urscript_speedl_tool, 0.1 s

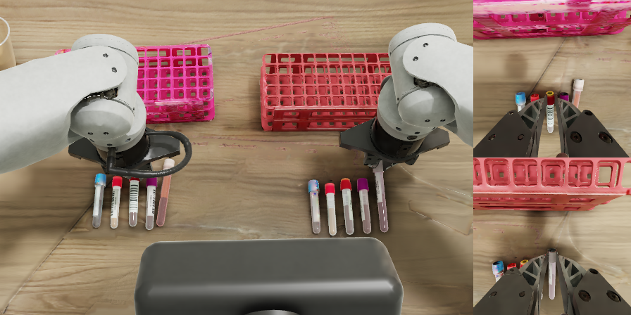R 230 829 421, 1 100 6, 100 -1 1, 15. L -140 830 403, 0 100 6, 100 0 1, 15. Camera 852, 1 89 46, 100 -2 0

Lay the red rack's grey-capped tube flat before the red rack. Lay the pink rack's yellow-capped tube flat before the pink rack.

speedl(in_tool([-0.004, 0.002, 0.010, 0.01, -0.03, 0.01]), a=5) # right
rq_move(169) # right
speedl(in_tool([-0.005, -0.001, 0.012, -0.03, -0.05, -0.01]), a=5) # left
rq_move(170) # left
